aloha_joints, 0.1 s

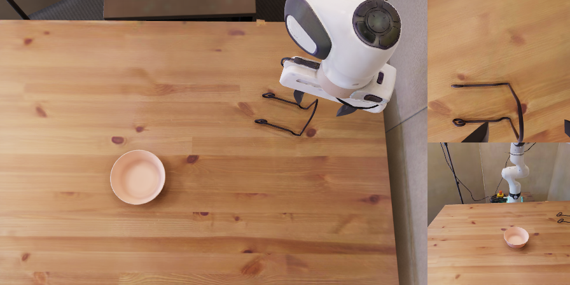R joints 4 15 30 -99 -9 113 -79, 546 324 144, 0 1 -100, 35 94 1, 84. Camera 815 85 954, -23 0 -97, 4 100 -1
[0.068, 0.264, 0.518, -1.720, -0.150, 1.980, -1.382, 1.00]

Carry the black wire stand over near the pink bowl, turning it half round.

[0.063, 0.250, 0.516, -1.768, -0.153, 2.016, -1.377, 1.00]
